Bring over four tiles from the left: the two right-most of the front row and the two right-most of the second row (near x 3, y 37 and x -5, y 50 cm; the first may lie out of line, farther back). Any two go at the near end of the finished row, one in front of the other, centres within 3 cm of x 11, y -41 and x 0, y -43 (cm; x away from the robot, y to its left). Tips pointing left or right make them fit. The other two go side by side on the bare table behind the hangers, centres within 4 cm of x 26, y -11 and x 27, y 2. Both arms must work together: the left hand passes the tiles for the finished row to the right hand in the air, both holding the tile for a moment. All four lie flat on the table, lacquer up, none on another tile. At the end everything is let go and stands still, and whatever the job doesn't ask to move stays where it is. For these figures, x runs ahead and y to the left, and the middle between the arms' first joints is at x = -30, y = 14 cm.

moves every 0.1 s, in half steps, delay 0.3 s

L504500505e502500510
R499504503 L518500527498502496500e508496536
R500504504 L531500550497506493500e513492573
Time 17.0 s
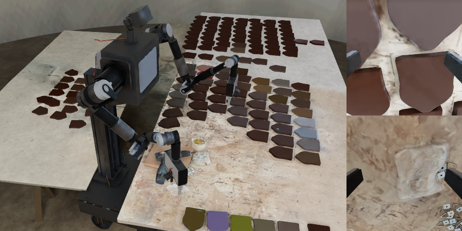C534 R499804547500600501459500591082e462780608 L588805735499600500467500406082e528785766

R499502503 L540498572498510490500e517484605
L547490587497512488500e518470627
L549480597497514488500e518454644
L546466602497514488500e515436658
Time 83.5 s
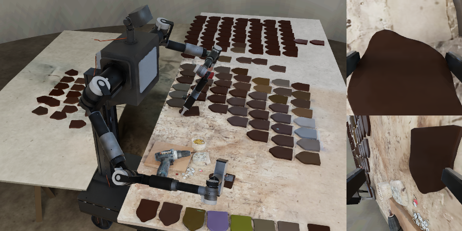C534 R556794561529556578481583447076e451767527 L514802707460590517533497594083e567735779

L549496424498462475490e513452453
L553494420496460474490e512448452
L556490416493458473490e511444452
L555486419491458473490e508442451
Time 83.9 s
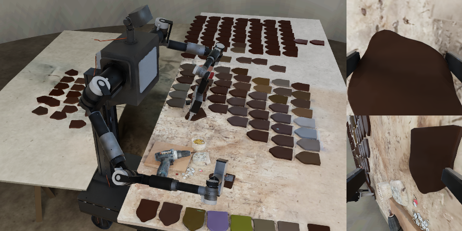C534 R556794561529556578481583447076e451767527 L523803693472596509507493599083e570727771

L555482419488458477490e504442453
L554480421486460477490e502442454
L552476422485462480490e498442453
L549472424484466483490e496444454
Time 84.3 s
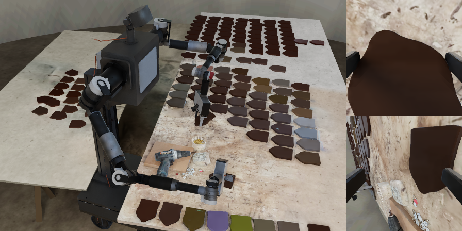C534 R556794561529556578481583447076e451767527 L535801675490599497473500596083e572716760

L545470432484468483490e493448457
L538472439485472485490e493452462
L530476451487478488490e492460469
L524478460488484492490e492466475
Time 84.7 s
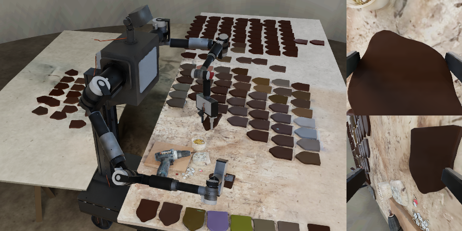C534 R556794561529556578481583447076e451767527 L546796658507599485448516584083e571704751

L518484469491488495490e494476481
L512490482496492495490e495486487
L504496494e498494494
hold
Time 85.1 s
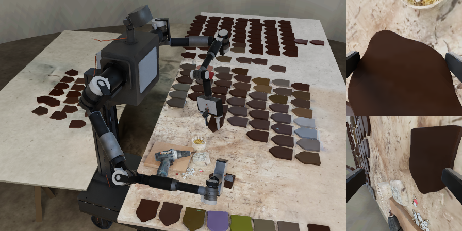C534 R556794561529556578481583447076e451767527 L552791648517596478437528573082e570697745

hold
hold
hold
L501500493498498501490e499504498
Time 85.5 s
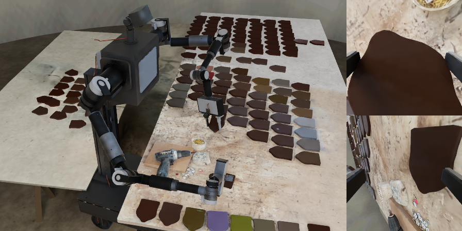C534 R556794561529556578481583447076e451767527 L553790647519596477436529571082e569695744

L507502480494490502490e499510492
L514504460491478504490e495520483
L519506442487470505490e492528471
L523508430484462509490e490536465
L526510422480456510490e486542460
L527512413479450513490e482548456
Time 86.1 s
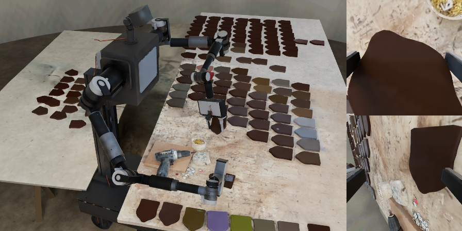C534 R556794561529556578481583447076e451767527 L556791641520595475427532561082e569698741

L530516414478446515490e476552452
L530518414476444516490e474554452
L529522423477442518490e470554454
L526524427477442518490e466556454
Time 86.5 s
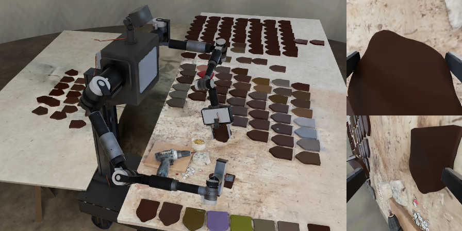C534 R556794561529556578481583447076e451767527 L563793623523592469409532526082e565707732

L525528435480444519490e464552454
L523530445482446518490e464548459
L517530458483452518490e467542466
L514528466485460515490e469536472
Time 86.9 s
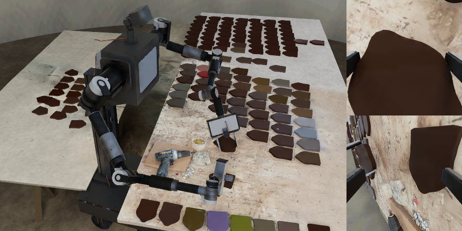C534 R556794561529556578481583447076e451767527 L570797607526589464404520479083e559718722

L510524476490468513490e474528478
L507520484493474509490e479522481
L502512490495486504490e487512490
L500506496e497506497
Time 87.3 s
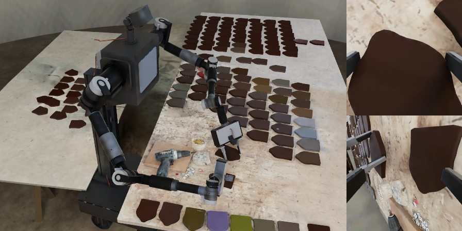C534 R556794561529556578481583447076e451767527 L574803599528588463416504446083e552726715

L500500500
hold
hold
hold
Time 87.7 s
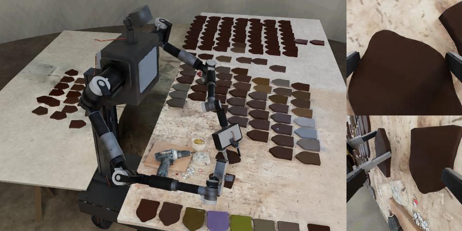C534 R556794561529556578481583447076e451767527 L575805597529588463421500438083e550729713

L500512500
L500524500
L498530501
L498530501
L500524500
L500518500
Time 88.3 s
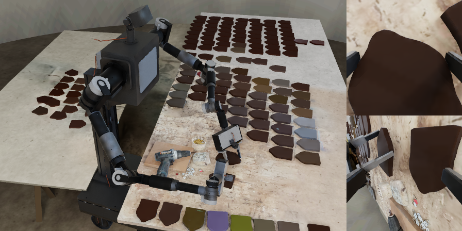C534 R556794561529556578481583447076e451767527 L575807597529588463421500438083e549730713

L498516501
L498508501501500502514
Le501492497
hold
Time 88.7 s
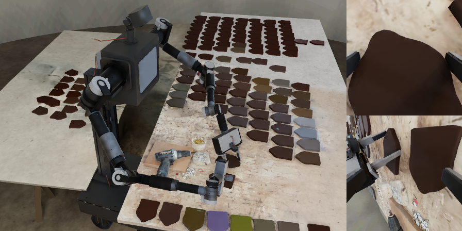C534 R556794561529556578481583447076e451767527 L575812597529588463422500438083e548732713

hold
hold
hold
hold
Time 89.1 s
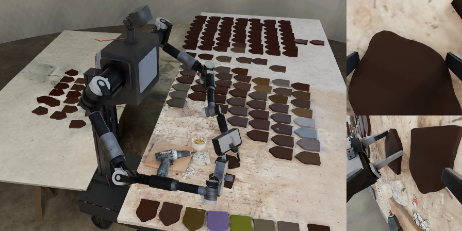C534 R556794561529556578481583447076e451767527 L575813597529588463422500438084e548732712

L506498493
L512496487
L507486491
L498476501
L497472503
L500482500
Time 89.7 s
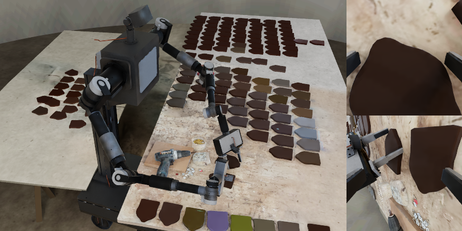C534 R556794561529556578481583447076e451767527 L576813595529588463422500438084e547732711

L496486506
L490480513
L490478513e519478516
L490478513e519476514
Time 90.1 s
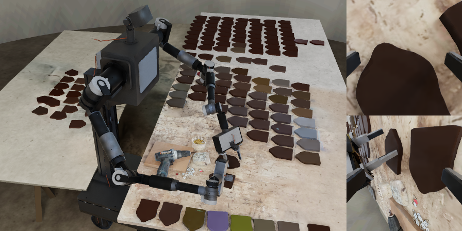C534 R556794561529556578481583447076e451767527 L575808595528588463421499439084e548729711

L495476513
L493478514
L491478515
L491478515
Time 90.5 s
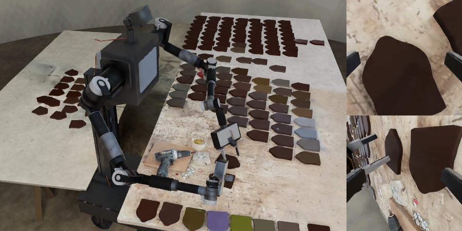C534 R556794561529556578481583447076e451767527 L573803598528588463421499438084e552726714

L494488507
hold
hold
hold
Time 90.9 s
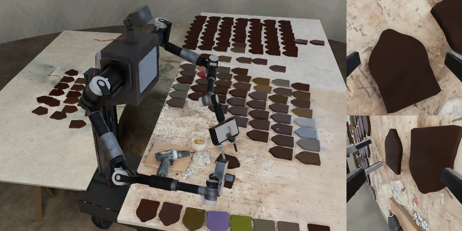C534 R556794561529556578481583447076e451767527 L570800601528588463421499439084e554724717

hold
hold
hold
hold
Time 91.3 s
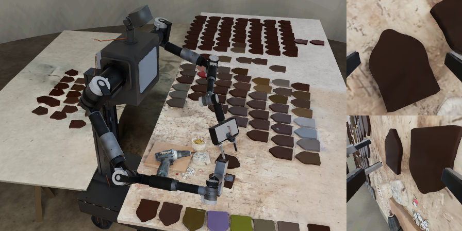C534 R556794561529556578481583447076e451767527 L570799601528588463421499438084e554724717

hold
hold
hold
hold
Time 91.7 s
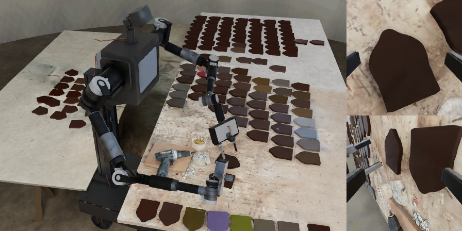C534 R556794561529556578481583447076e451767527 L570799601528588463421499438084e554724717

hold
hold
hold
hold
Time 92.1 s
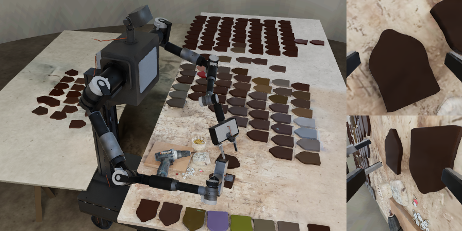C534 R556794561529556578481583447076e451767527 L570799601528588463421499438084e554724717

done
